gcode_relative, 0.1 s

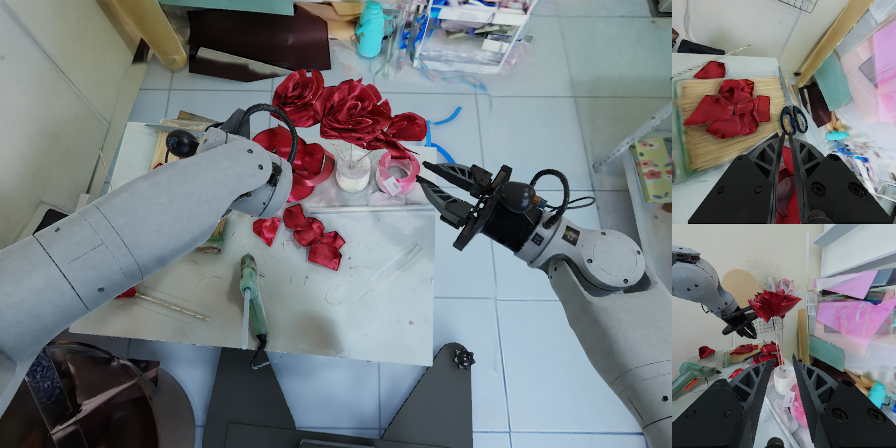R 554 -65 158, 48 88 -7, 87 -48 -7, 29. L 584 267 99, 49 39 -78, 87 -30 39, 10. Camera 269 41 734, 32 3 -95, 11 -99 1

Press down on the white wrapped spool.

T1 G91 G1 X1.9 Y4.5 Z-0.1 A0.0 B0.0 C0.0 S28.1
T2 G91 G1 X-4.2 Y-8.6 Z-1.6 A2.3 B-0.4 C-3.1 S0.0
